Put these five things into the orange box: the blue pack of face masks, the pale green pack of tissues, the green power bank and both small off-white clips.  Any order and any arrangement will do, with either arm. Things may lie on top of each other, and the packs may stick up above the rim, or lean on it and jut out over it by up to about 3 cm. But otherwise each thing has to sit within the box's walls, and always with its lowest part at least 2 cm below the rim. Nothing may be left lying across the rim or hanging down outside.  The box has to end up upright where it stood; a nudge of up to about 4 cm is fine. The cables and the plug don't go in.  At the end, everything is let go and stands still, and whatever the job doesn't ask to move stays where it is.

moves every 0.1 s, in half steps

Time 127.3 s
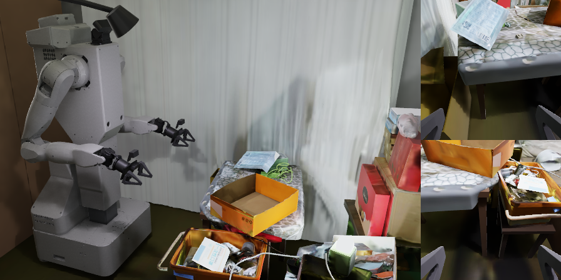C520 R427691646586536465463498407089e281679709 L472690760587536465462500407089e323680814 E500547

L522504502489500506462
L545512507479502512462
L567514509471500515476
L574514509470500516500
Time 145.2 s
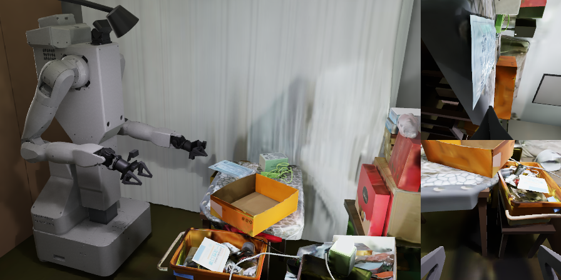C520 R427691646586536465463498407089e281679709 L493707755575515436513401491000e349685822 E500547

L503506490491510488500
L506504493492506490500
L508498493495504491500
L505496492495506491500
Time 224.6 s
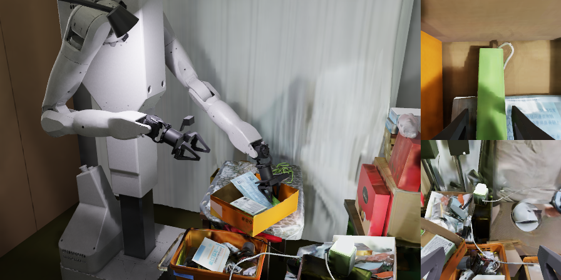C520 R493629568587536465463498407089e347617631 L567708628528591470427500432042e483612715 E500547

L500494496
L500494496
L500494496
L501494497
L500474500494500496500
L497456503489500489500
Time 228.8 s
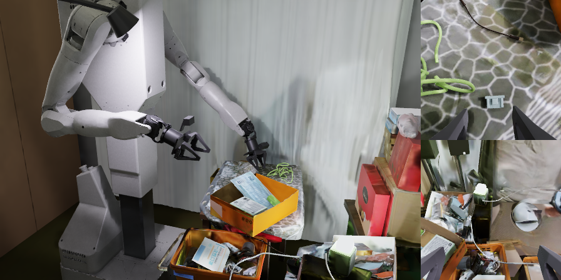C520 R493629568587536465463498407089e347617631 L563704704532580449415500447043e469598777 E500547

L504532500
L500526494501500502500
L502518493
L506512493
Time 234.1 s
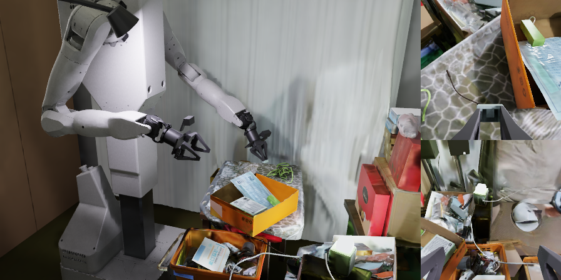C520 R493629568587536465463498407089e347617631 L563681676541571443419499441019e466602775 E500547

L502502444500496500500
L511498432
L504494443
L499496441498498501500
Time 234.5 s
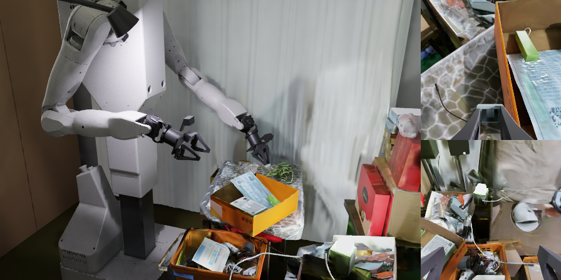C520 R493629568587536465463498407089e347617631 L564681666542571444421499439019e467606767 E500547

L503498439
L503502428
L502494442
L502494442500498500500
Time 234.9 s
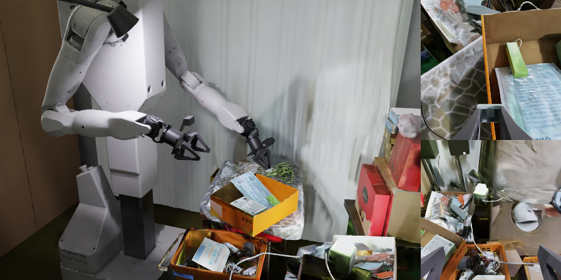C520 R493629568587536465463498407089e347617631 L564682654542571444421499438019e469610758 E500547

L505498438
L506500430502496499500
L502494444
L497496441
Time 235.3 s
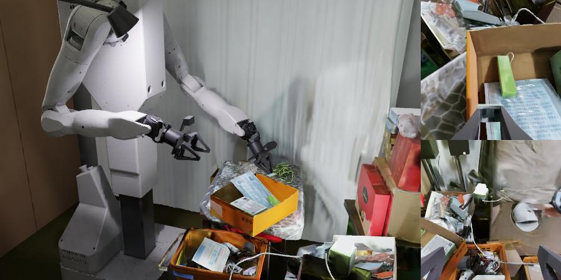C520 R493629568587536465463498407089e347617631 L564682642543572446422499437019e470613749 E500547

L503500439500498500500
L508502431503496501500
L505494445
L498492439498498501500
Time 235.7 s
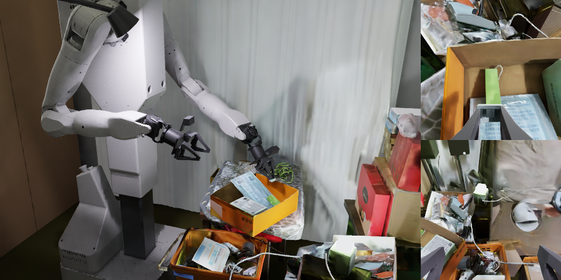C520 R493629568587536465463498407089e347617631 L565683631544572447423499436019e472615739 E500547

L502498437
L502506431
L501496446
L503504445501498502500e502504442
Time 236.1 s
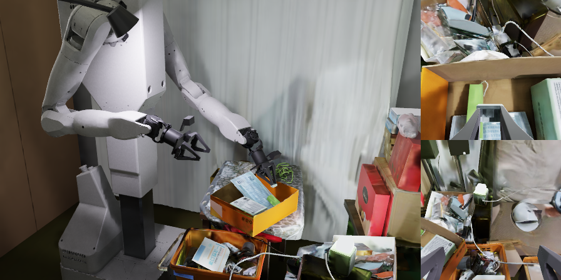C520 R493629568587536465463498407089e347617631 L565684621544573447424499435019e473616730 E500547

L508524446505496502500e505502428
L506536442508496505500
L503542445507500508500
L507554461510500509500
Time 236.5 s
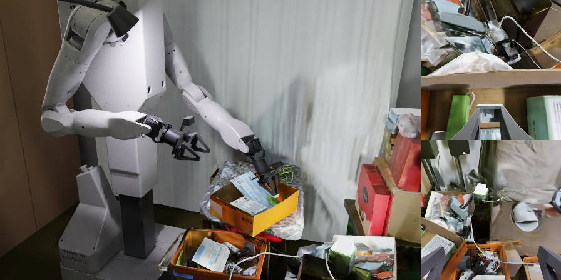C520 R493629568587536465463498407089e347617631 L565692612542577452425500434019e475617716 E500547

L515558482512498510500
L510540492509498507500
L508530493506500504500
L507532495504500505500
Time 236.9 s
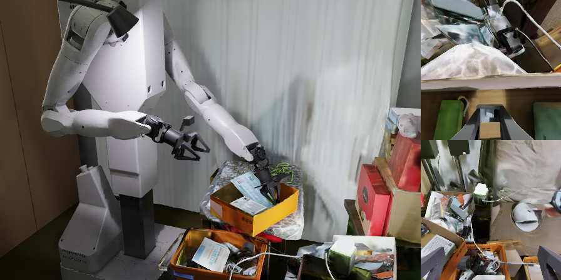C520 R493629568587536465463498407089e347617631 L567703609538583458426500433019e478614704 E500547

L508534499507500506500
L504524492504500505500
L504512488503500503500
L503510490
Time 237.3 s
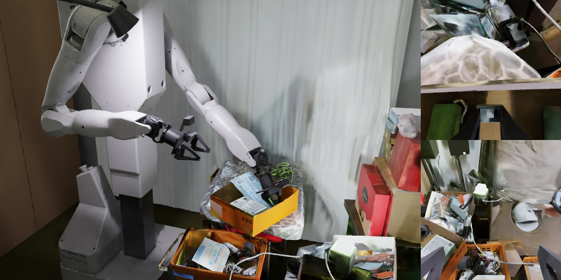C520 R493629568587536465463498407089e347617631 L568708609535585461426500433019e480611698 E500547

L502510495503500501500
L502512499
L502512499503500503500
L501512497
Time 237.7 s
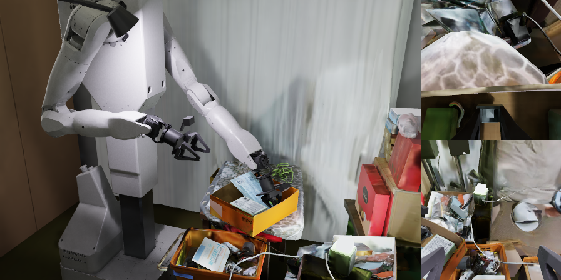C520 R493629568587536465463498407089e347617631 L568712609534587463426500433019e481610694 E500547

L503504497
L502498495
hold
hold
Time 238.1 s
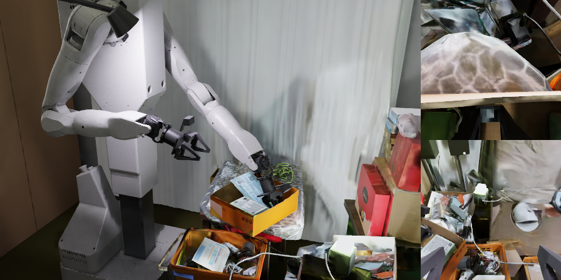C520 R493629568587536465463498407089e347617631 L569712608534587463426500433019e482609692 E500547

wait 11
L500496500
hold
hold
hold
hold
hold
hold
hold
hold
hold
L501496502
L501496502500500500526
L501496502500500500526
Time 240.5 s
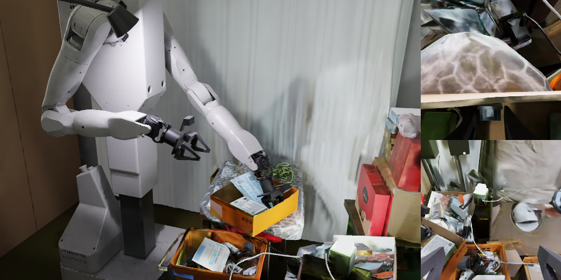C520 R493629568587536465463498407089e347617631 L569712608534586463426500433034e482609692 E500547

L500496500500500500517
L500496500
L502496499
L502496499
hold
L497472503497500497500
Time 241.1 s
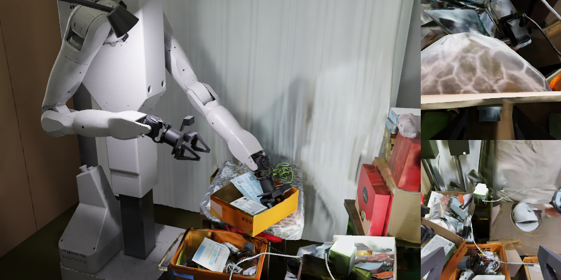C520 R493629568587536465463498407089e347617631 L569711607534586462426500433043e481610693 E500547

L494446507491500493500
L490422512485500489500
L494452530493498492500
L492442535492498490500
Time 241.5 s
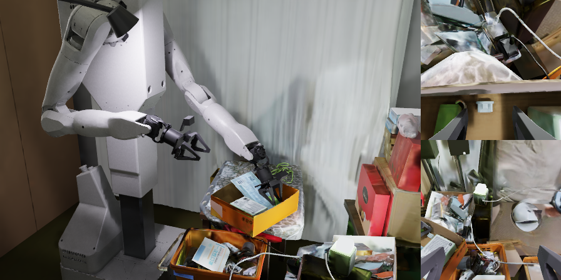C520 R493629568587536465463498407089e347617631 L567698608540581456425501434043e477614708 E500547

L483422547487502488500
L471394547479508484500
L472444579490508491500
L472488598499508498500
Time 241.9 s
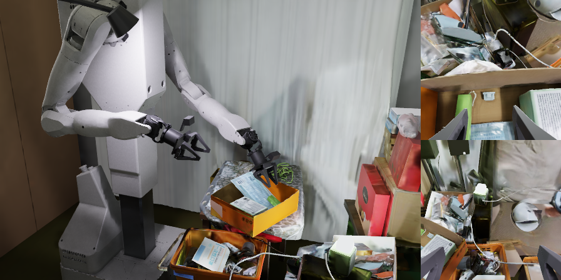C520 R493629568587536465463498407089e347617631 L562683616543572446422500437043e472617727 E500547

L473506593503510501500
L482498560500506500500
L484494555499506498500
L477492560497510499500
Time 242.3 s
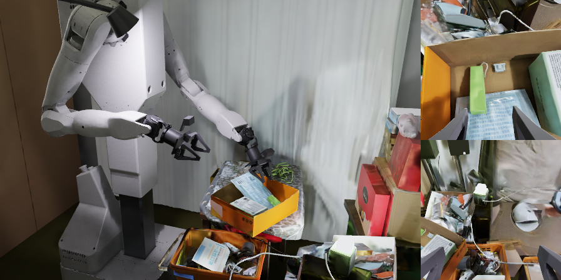C520 R493629568587536465463498407089e347617631 L558683629540572444419500442043e470615741 E500547

L469488567498512501500
L485502568503506501500
L485504568502506499500
L478496566500508500500
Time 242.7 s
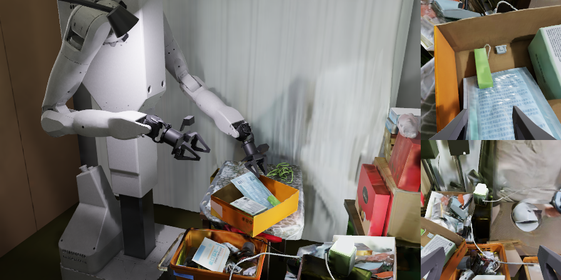C520 R493629568587536465463498407089e347617631 L554683641537572441415500447043e469612753 E500547

L468492569500512500500
L480500561502506499500
L486500565502506499500e483478551
L478496566500510500500
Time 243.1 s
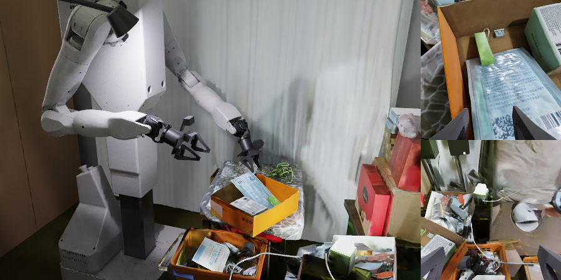C520 R493629568587536465463498407089e347617631 L550682652533572439412500452043e466608764 E500547

L468494569500512500500
L480498561502506499500
L483498564502506499500
L475496565500510500500
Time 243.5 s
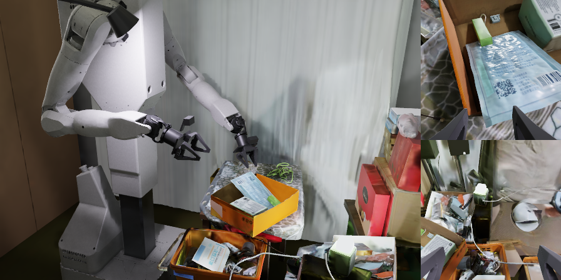C520 R493629568587536465463498407089e347617631 L545682663529572437409500458043e464603774 E500547

L469492571500512500500
L483498562502506499500
L485498563502506499500
L480492565500508500500
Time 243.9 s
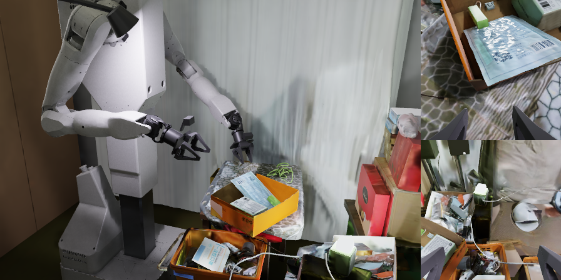C520 R493629568587536465463498407089e347617631 L542682673526572436407500463043e463597783 E500547

L471490571498510501500
L481498563502508499500
L484500566504508499500
L478498566500510500500
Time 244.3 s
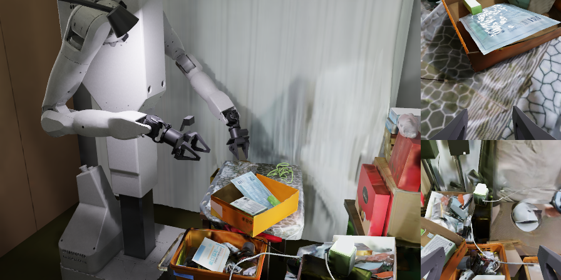C520 R493629568587536465463498407089e347617631 L536681685521571433405500470043e461589792 E500547

L473496572500510500500
L481502563503506501500
L486524548507506502500
L489546538509506501500
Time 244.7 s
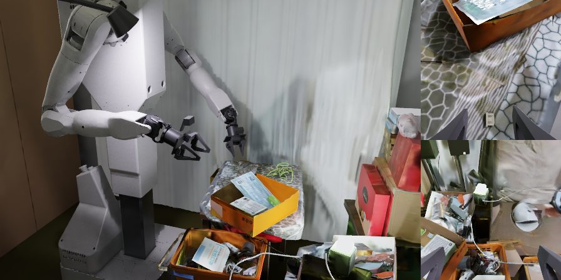C520 R493629568587536465463498407089e347617631 L533683696517572433403500475043e460583797 E500547

L487556535509506501500
L489564517510504503500
L499568498510500505500
L508564482510498503500
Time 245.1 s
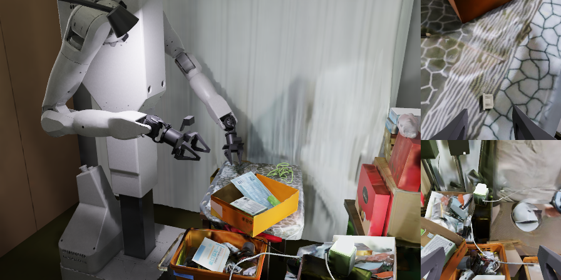C520 R493629568587536465463498407089e347617631 L530699701514578439403500478043e460588793 E500547

L507542478
L504536483503500501500
L505536492
L509532495
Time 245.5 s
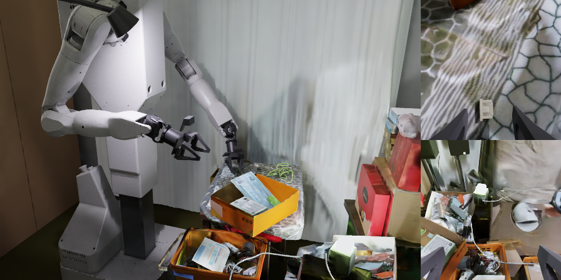C520 R493629568587536465463498407089e347617631 L531707699514580442403500477043e460594787 E500547

L505524492502500499500
L500518489
L500514489e493516481
L504512494e494514483
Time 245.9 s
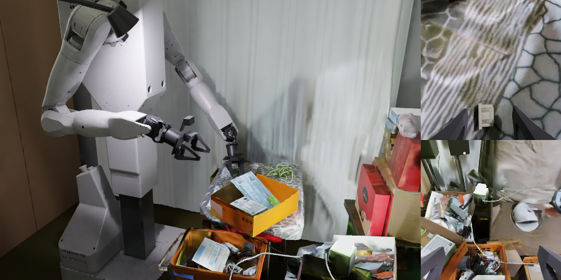C520 R493629568587536465463498407089e347617631 L531711698513581442402500478043e460598783 E500547

L504512494
L499514496
L499514496501500502500
L500508494
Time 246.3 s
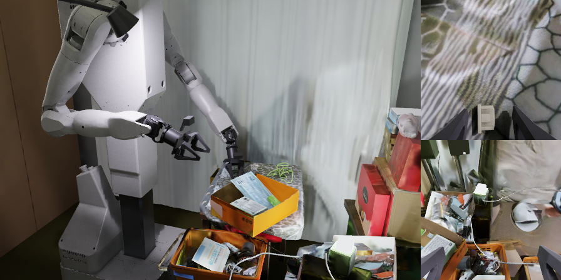C520 R493629568587536465463498407089e347617631 L531715698513581443403500478043e460600781 E500547

L504498494
L505494496
L501496497
L501496497
L501496497
L501496497
L501496497
L502496499
L502496499
L501496497
L502496499
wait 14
L500498506502500499495
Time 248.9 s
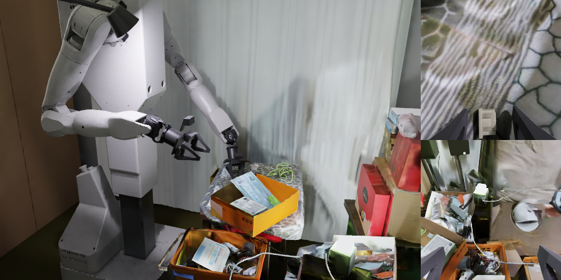C520 R493629568587536465463498407089e347617631 L531715697513581443403500478043e460600781 E500547

L504498511502500499495
L503498509500500500492
L501498504500500500492
L501496502500498500492
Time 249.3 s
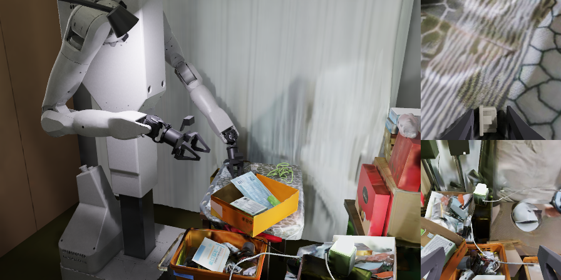C520 R493629568587536465463498407089e347617631 L531715698513581443402500478030e460600781 E500547

L502494499500498500492
L500496500500500500492
L501496502500500500492
L501496502500500500492
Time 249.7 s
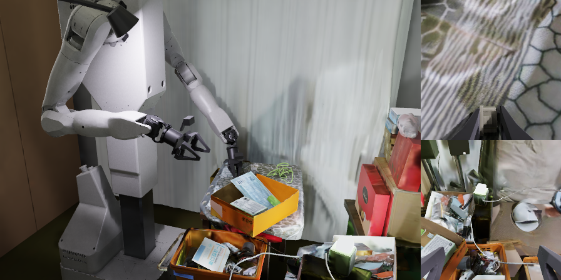C520 R493629568587536465463498407089e347617631 L531715698513581443402500478019e460600781 E500547

L498496501500500500492
L500496500500500500494
L500496500500500500494
L500470500497496499495
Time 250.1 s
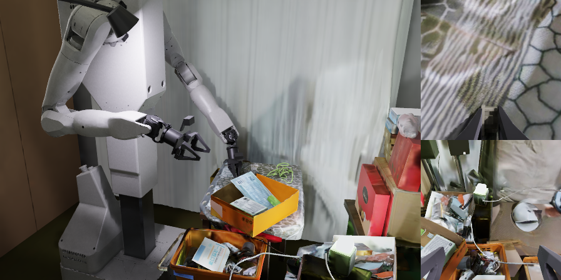C520 R493629568587536465463498407089e347617631 L531715698513581443402500478015e460600781 E500547

L500444500493494498495
L501408502490490497506
L499392513490486497500
L498382505488486496500
